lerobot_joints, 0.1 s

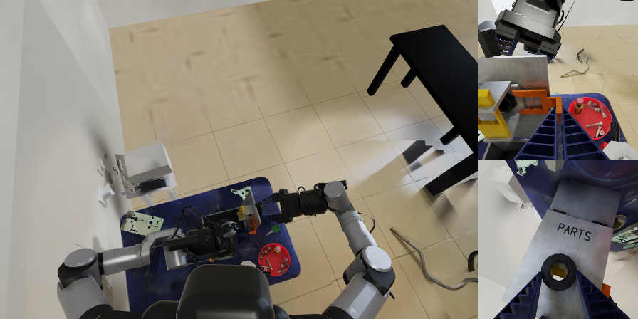R joints -52 -54 52 -56 -140 70 -38, 421 -134 189, 4 85 -53, -91 -19 -37, 46. L joints -44 50 -69 -112 44 9 85, 330 -90 196, 27 -90 -34, -96 -29 0, 7. Camera 73 -40 1272, 46 0 -89, 1 -100 1
{"right_j1.pos": -52.4, "right_j2.pos": -54.3, "right_j3.pos": 52.2, "right_j4.pos": -56.5, "right_j5.pos": -140.1, "right_j6.pos": 70.4, "right_j7.pos": -38.0, "right_grip.pos": 44, "left_j1.pos": -44.2, "left_j2.pos": 50.3, "left_j3.pos": -68.6, "left_j4.pos": -111.8, "left_j5.pos": 44.3, "left_j6.pos": 8.7, "left_j7.pos": 85.2, "left_grip.pos": 6}

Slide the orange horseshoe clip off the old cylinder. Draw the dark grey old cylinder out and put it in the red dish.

{"right_j1.pos": -52.4, "right_j2.pos": -54.3, "right_j3.pos": 52.0, "right_j4.pos": -56.0, "right_j5.pos": -140.2, "right_j6.pos": 70.9, "right_j7.pos": -38.4, "right_grip.pos": 1, "left_j1.pos": -44.2, "left_j2.pos": 50.4, "left_j3.pos": -68.6, "left_j4.pos": -111.8, "left_j5.pos": 44.3, "left_j6.pos": 8.7, "left_j7.pos": 85.2, "left_grip.pos": 0}
